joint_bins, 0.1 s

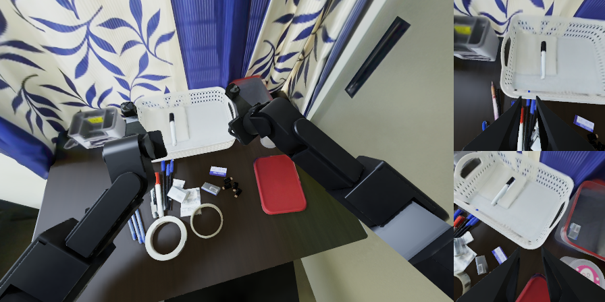R joints -29 17 48 -101 -32 -6 69, 546 -1 125, 43 43 -80, 71 -71 0, 34. L joints 6 -24 -30 117 2 51 -82, 488 236 121, 58 17 -80, 29 -96 1, 23. Torso joints 63. Base. Camera 220 24 553, 50 0 -86, 0 -100 0

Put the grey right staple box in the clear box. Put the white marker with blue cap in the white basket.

131 129 130 125 128 129 128 86 123 127 128 131 127 129 129 57 128 128 128 128
